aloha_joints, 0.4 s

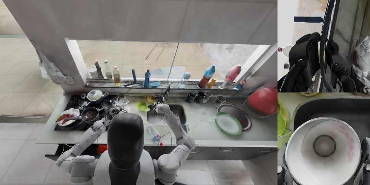R joints -23 -43 41 -92 -34 32 69, 601 -284 292, 67 1 -74, 2 -100 0, 94. L joints 66 -45 -60 -113 121 -6 1, 509 101 368, 75 -66 5, -10 -18 -98, 6. Camera -114 -54 1291, 67 -2 -74, 0 -100 3
[1.149, -0.793, -1.039, -1.980, 2.107, -0.105, 0.013, 0.05, -0.405, -0.749, 0.719, -1.613, -0.585, 0.562, 1.196, 0.78]

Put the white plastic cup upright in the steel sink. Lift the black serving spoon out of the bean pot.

[1.081, -0.862, -0.955, -1.890, 2.167, -0.098, 0.072, 0.00, -0.510, -0.618, 0.805, -1.494, -0.515, 0.494, 1.071, 0.45]
